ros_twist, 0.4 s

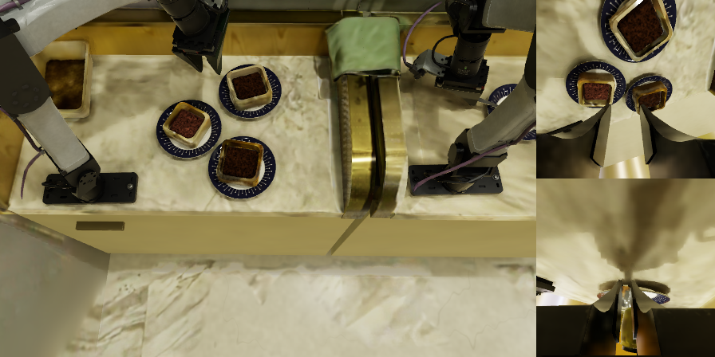R 197 -471 27, -14 -19 -97, 92 -38 -6, 10. L 200 124 173, 12 -25 -96, -33 -92 20, 38. Camera -287 16 830, 35 -1 -94, -2 -100 0

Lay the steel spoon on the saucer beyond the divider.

right_twist: {linear: {x: 0.000, y: 0.000, z: 0.000}, angular: {x: -0.01, y: 0.00, z: 0.00}}
right_gripper: {position: 0.000}
left_twist: {linear: {x: 0.000, y: 0.000, z: 0.000}, angular: {x: 0.00, y: 0.00, z: 0.00}}
left_gripper: {position: 0.038}
